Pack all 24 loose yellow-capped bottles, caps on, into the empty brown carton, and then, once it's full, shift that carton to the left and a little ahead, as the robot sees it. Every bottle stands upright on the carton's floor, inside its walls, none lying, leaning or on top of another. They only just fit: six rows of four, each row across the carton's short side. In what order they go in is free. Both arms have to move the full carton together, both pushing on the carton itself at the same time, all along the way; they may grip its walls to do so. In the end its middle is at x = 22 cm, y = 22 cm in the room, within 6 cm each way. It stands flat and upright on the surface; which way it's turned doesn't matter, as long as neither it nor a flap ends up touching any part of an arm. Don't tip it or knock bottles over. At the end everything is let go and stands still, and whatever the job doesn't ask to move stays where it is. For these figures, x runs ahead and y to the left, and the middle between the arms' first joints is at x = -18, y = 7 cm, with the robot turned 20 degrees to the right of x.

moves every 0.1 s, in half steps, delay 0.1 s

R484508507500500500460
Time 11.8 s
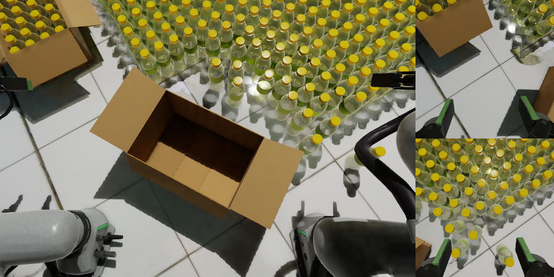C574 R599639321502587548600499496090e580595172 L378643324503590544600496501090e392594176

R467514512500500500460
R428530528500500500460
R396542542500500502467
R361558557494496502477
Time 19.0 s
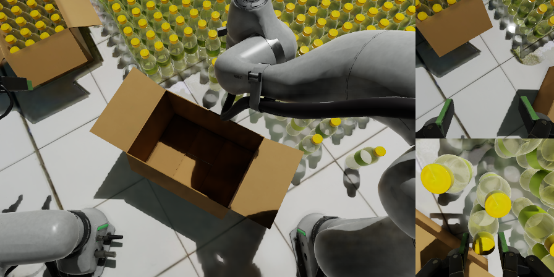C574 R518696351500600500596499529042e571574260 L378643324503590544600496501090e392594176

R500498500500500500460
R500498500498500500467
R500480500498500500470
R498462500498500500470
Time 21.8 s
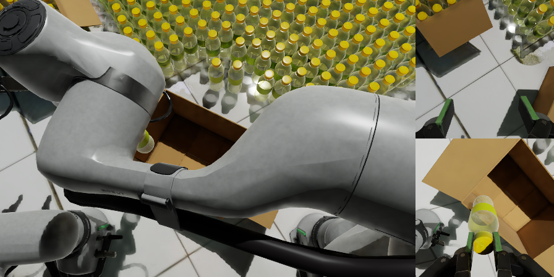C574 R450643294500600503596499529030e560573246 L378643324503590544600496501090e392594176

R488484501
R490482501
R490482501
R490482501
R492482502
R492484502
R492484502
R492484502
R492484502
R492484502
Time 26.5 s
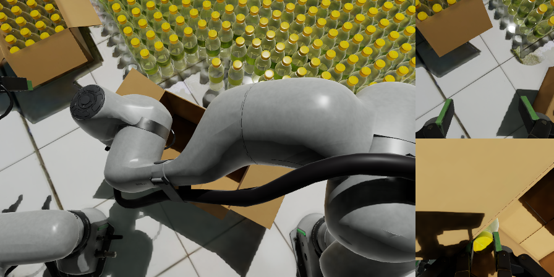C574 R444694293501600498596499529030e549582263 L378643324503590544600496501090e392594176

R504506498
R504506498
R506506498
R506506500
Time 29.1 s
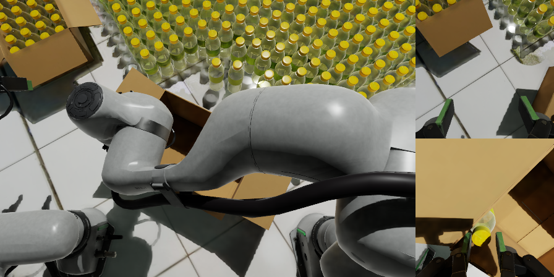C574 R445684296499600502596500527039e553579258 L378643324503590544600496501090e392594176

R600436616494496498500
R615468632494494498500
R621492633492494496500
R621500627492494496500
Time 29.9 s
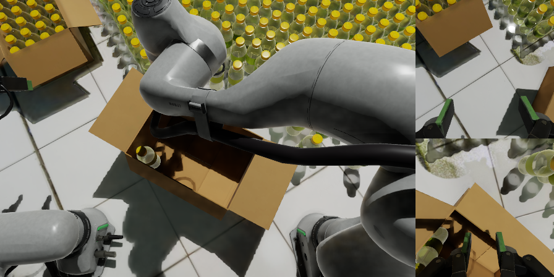C574 R477677337501600504597498526039e563576260 L378643324503590544600496501090e392594176

R590510619490492501500
R578518614490492501500
R563530600490494501500
R551538589490494501500
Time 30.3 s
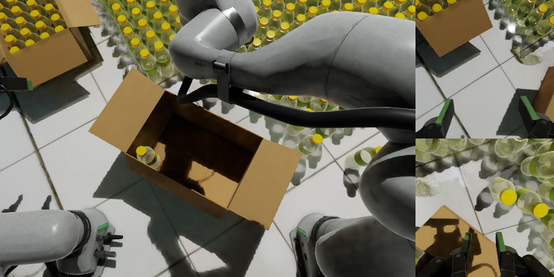C574 R495678358501600504597498526039e566578266 L378643324503590544600496501090e392594176

R534544568492492502500
R523548555492492502500
R508544536494492502500
R499538526496492500500
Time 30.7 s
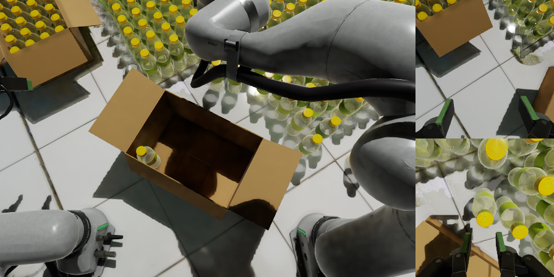C574 R501683366500600502597499526039e567580271 L378643324503590544600496501090e392594176

R493524516496492500500
R491512512498492500500
R491506510498494500500
R492504508498494500500
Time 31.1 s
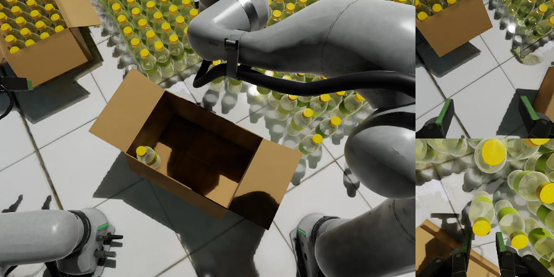C574 R502687367501600501596499526039e566582274 L378643324503590544600496501090e392594176

R492504508498494502500
R492504508496494502500
R494504506496494500500
R494504506496494500500
R494504506496494500500
R494504506496494500500
R494504506496494500500
R494504506496494500500
R494506504496494500500
R496504500496496500500
hold
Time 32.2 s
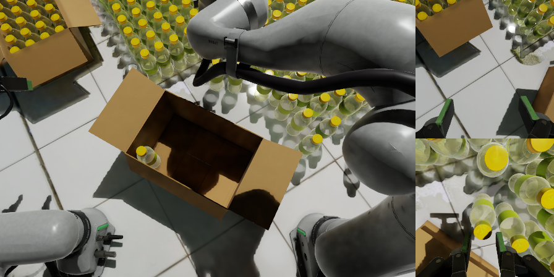C574 R501687369500600501596500528039e566583275 L378643324503590544600496501090e392594176

R500498496
R502496494
R502496494
R502498494
R502498492
R502498492
R502498492
R502498492
R502498492
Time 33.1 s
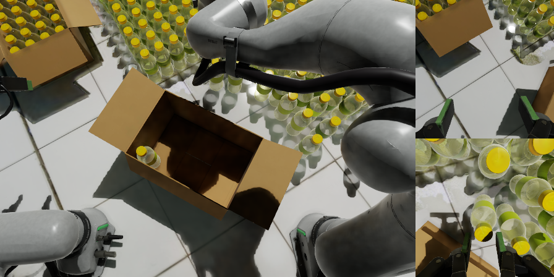C574 R500687369500600501596500528039e566583276 L378643324503590544600496501090e392594176

R502498494
hold
hold
hold
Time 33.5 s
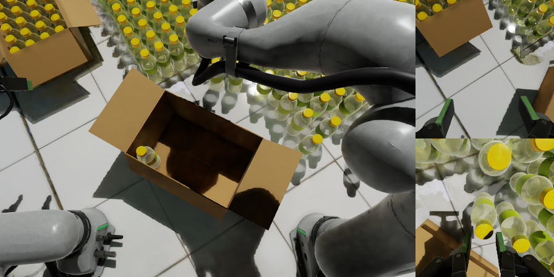C574 R501687368500600500596500529039e566583276 L378643324503590544600496501090e392594176

R500512500500500500506
R500524500500500500506
R500538500500500500505
R498548500
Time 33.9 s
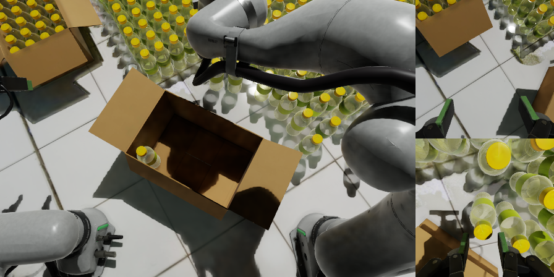C574 R501689368501600499596500529045e566584277 L378643324503590544600496501090e392594176

R496544502
R496538504
R496524504
R496514504506502502500
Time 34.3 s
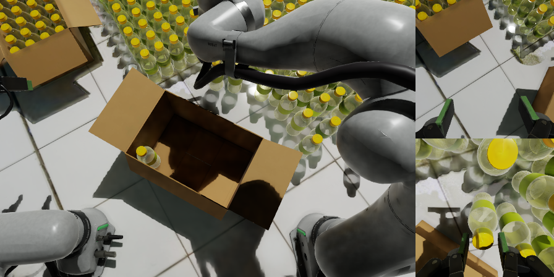C574 R501694368501600497596500530045e566585279 L378643324503590544600496501090e392594176

R498508502506502502500
R498506502506502502500
R498506502506502502500
R498506502506502502500
R498506502506502502500
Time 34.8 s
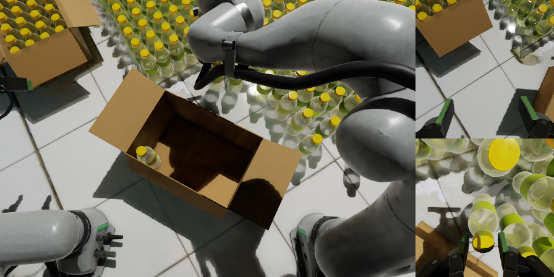C574 R501695368501600498595500530045e565586279 L378643324503590544600496501090e392594176

R500504500
hold
R504498498
R506496498
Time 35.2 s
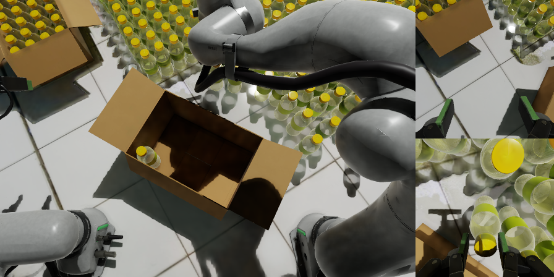C574 R500696368500600499595501530045e566586279 L378643324503590544600496501090e392594176

R506494498
R504494498
R504494496
R504494496
R504494496
R504494496
R504494498
R502494498
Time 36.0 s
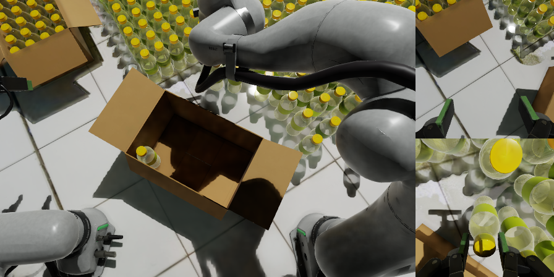C574 R500696368500600500596500530045e566585279 L378643324503590544600496501090e392594176

R500496498
hold
hold
hold
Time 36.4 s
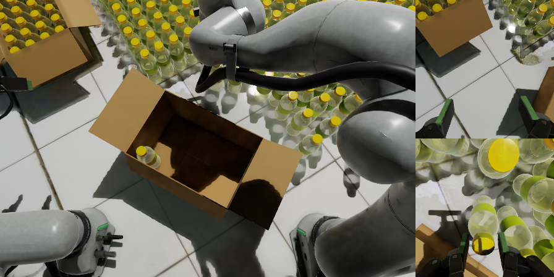C574 R501695368500600500596500529045e566585278 L378643324503590544600496501090e392594176

hold
hold
hold
hold
R500500500500500500460
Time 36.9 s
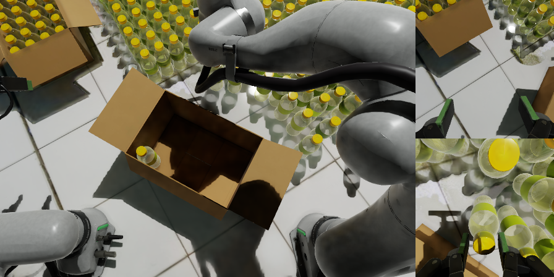C574 R501695368500600500596500529045e565585278 L378643324503590544600496501090e392594176

R500500500500500500460
R500500500500500500460
R500498500500500500467
R500482500500500500470
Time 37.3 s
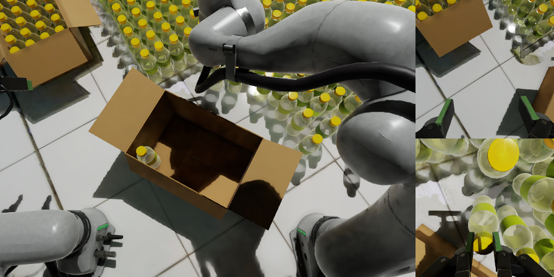C574 R501695368500600500596500529030e565585278 L378643324503590544600496501090e392594176

R500464500500500500470
R500426498500500500470
R500390498
R494346492
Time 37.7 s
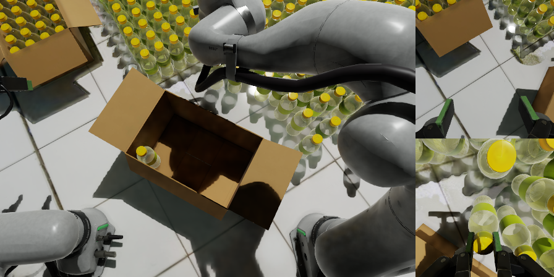C574 R501692369500600501596499529030e566584276 L378643324503590544600496501090e392594176

R489314485
R475298473
R464296462494496504490
R445310443494496504490
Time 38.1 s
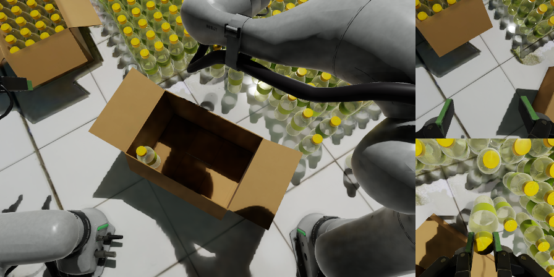C574 R501668367502600503596497527030e567579269 L378643324503590544600496501090e392594176

R430326428494496504490
R407366403492498504490
R392402382492500504490
R386444376492500504490
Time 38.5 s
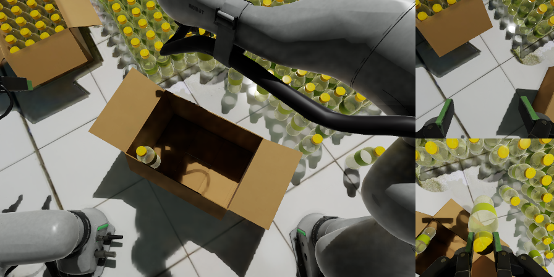C574 R489642354501600503596498528030e565576261 L378643324503590544600496501090e392594176

R390470376492500504490
R406486389492500502490
R419494400492500502490
R440500419494500502490
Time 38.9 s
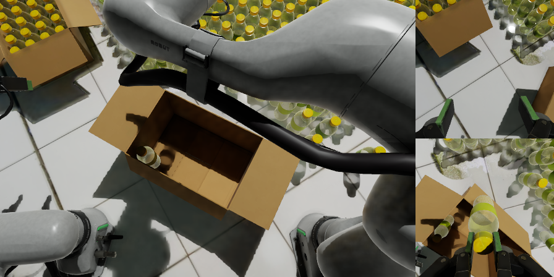C574 R472640337501600503596498528030e562575257 L378643324503590544600496501090e392594176

R452502433494500502490
R468504454
R480506471
R487502485
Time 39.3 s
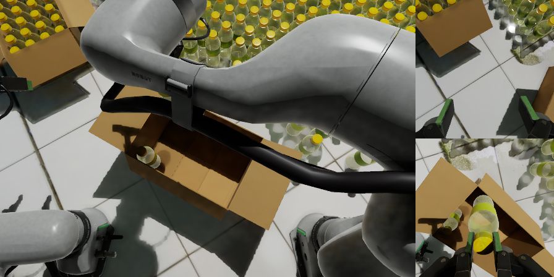C574 R467642329502600502596498528030e561575256 L378643324503590544600496501090e392594176

R490496493
R492492496
R490490497
R490488497
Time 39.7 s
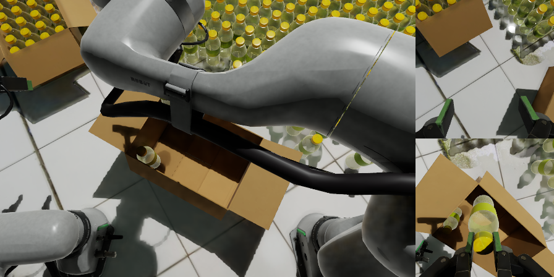C574 R466643328502600501596498528030e561575256 L378643324503590544600496501090e392594176

R492488498
R492488498
R492488498
R492488498
R492488498
R492488496
R494490498
R496492500
R498496502
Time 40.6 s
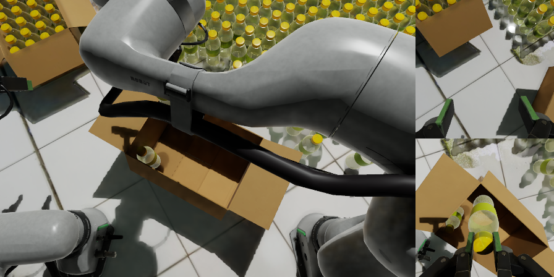C574 R465642327501600501596499528030e561575255 L378643324503590544600496501090e392594176

hold
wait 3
R496516502
R496532502
R496560504
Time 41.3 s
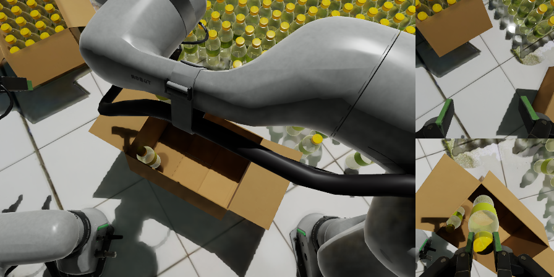C574 R465642327500600500596500528030e561575256 L378643324503590544600496501090e392594176

R498586504
R498602508
R499608514
R501608516
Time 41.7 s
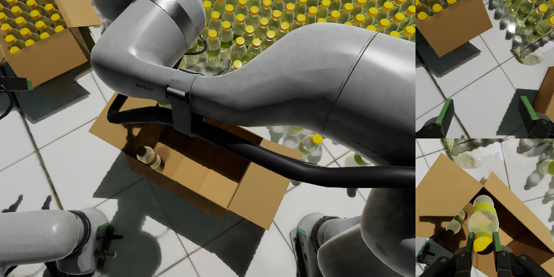C574 R464654328499600499596501528030e560576258 L378643324503590544600496501090e392594176

R503606518
R505606516
R507606512504498496490
R508606508504498496490
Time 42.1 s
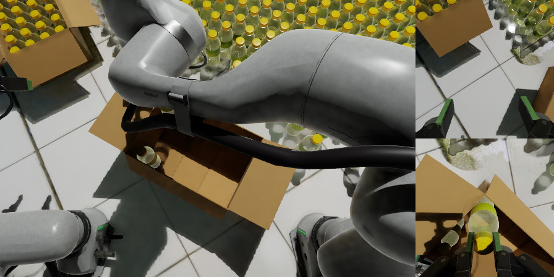C574 R463667329498600498596502528030e559578261 L378643324503590544600496501090e392594176

R508606504504498496490
R508598504504498496490
R506590502504500496490
R506576502506500494490
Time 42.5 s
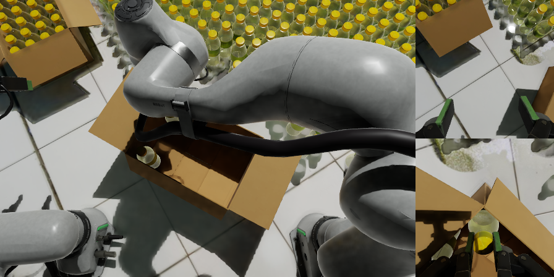C574 R463682330498600498596502529030e558580265 L378643324503590544600496501090e392594176

R506564502506500494490
R504550500506502494490
R504542500506502496490
R504536500506502496490
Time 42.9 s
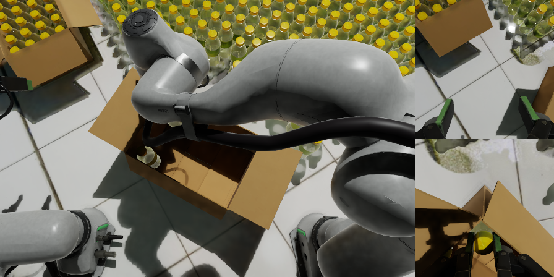C574 R464691330498600498596502529030e556582268 L378643324503590544600496501090e392594176

R504532500504502496490
R504526500504502494490
R504520500504502494490
R504514500506502494490
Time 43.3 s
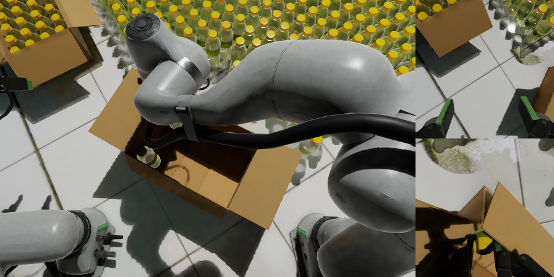C574 R464693330498600497596502529030e556582268 L378643324503590544600496501090e392594176

R502512500506502494490
R502510500506500494490
R502510500506500496490
R504510500506502496490
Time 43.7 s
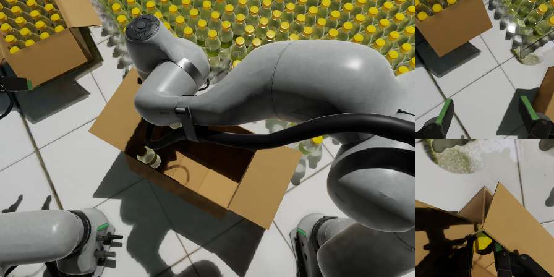C574 R464693330498600498596502529030e556582268 L378643324503590544600496501090e392594176

R504512500504502496490
R506512500504502494490
R506512500504502494490
R504512498504502494490
R504512498504500494490
R504512498504500494490
R504512498504500494490
R504512500504502494490
R504512500504502494490
R504510498
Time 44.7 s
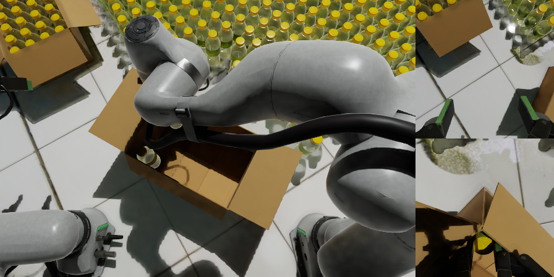C574 R464694330499600498596502529030e556582268 L378643324503590544600496501090e392594176

R504508500
R504506500
R504506500
R504506500
R504506500
R504506498
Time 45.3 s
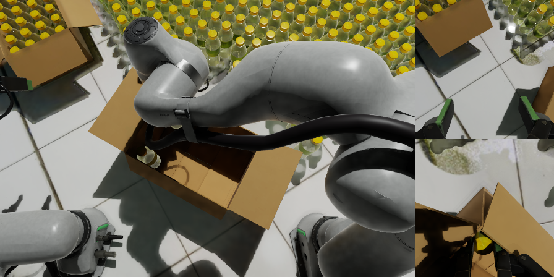C574 R464694330500600499596501529030e555582268 L378643324503590544600496501090e392594176

R502504498
R504504500
R504504500
R504504500500500500514
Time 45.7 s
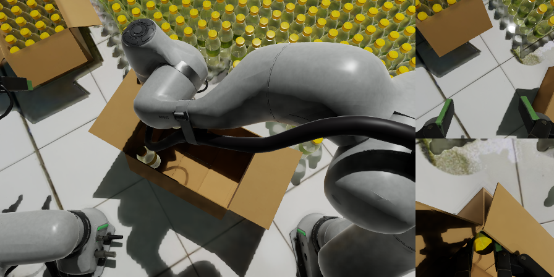C574 R464694330500600500596500529030e555582268 L378643324503590544600496501090e392594176

R504502500500500500509
R504484500500500500509
R504466500
R508426500500498500500
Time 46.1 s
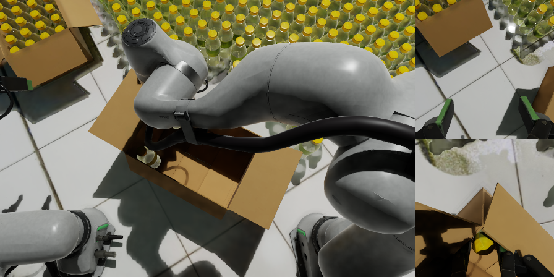C574 R464693331500600500596500528039e555582267 L378643324503590544600496501090e392594176

R512390503500496500500
R555390527498478500500
R597404553496462500500
R638446574494444498500
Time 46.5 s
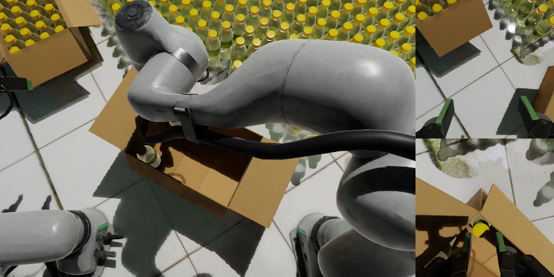C574 R468678335500600504594499535039e559579264 L378643324503590544600496501090e392594176

R660480583492434498500
R664508581490426497500
R662520573490422499500
R647526564492426500500
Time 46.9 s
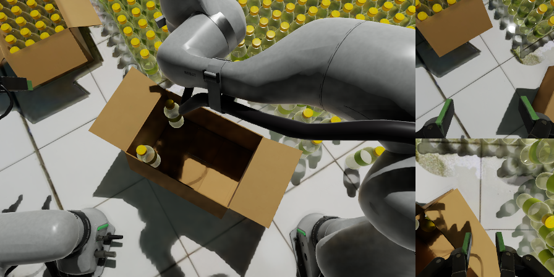C574 R489675350501600503580497560039e565576262 L378643324503590544600496501090e392594176

R633526559494432502500
R610532548494444504500
R592536541496454504500
R567544530496466506500
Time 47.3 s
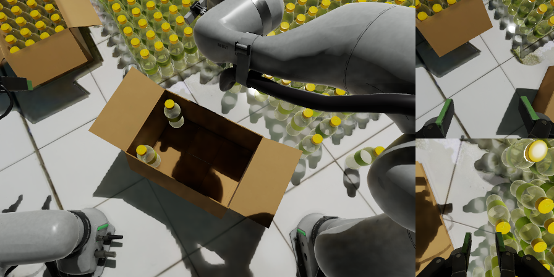C574 R512679363503600501556497583039e570576264 L378643324503590544600496501090e392594176

R547552523498476506500
R523552513498484506500
R510548505498488506500
R500534500498492504500
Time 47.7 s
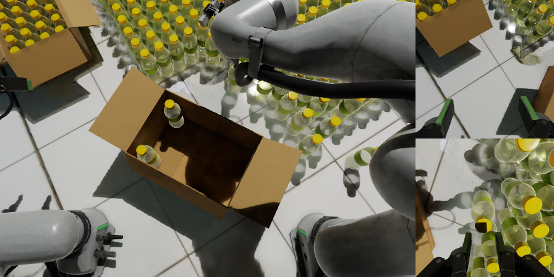C574 R518684366502600501550498587039e571577266 L378643324503590544600496501090e392594176

R498522498498492504500
R500514498498494504500
R500512498498494504500
R500512498498494504500
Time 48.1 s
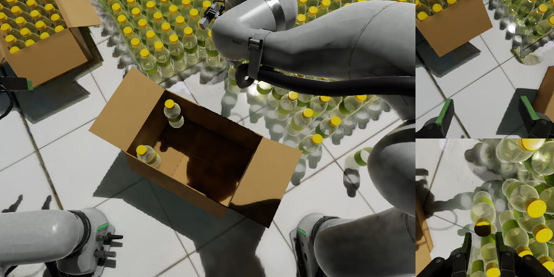C574 R518686366502600501550498587039e571577267 L378643324503590544600496501090e392594176

R500512498498494504500
R500512498498494504500
R500512498498494504500
R500512498498494504500
R498512500498496504500
R496508498
R494504498
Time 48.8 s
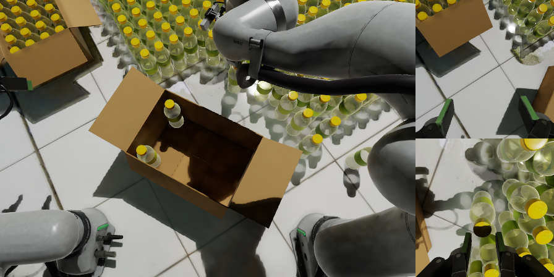C574 R519687366501600500548499588039e571577268 L378643324503590544600496501090e392594176

R494502498
R494500498
R494500498
R494500498
R494500498
R494500498
R496500498
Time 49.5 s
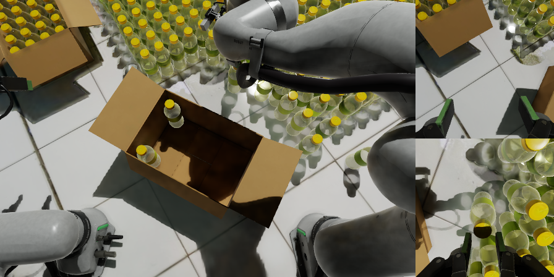C574 R519687366500600500548500588039e572578268 L378643324503590544600496501090e392594176

hold
hold
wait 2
R500514500500500500507
R500526500500500500507
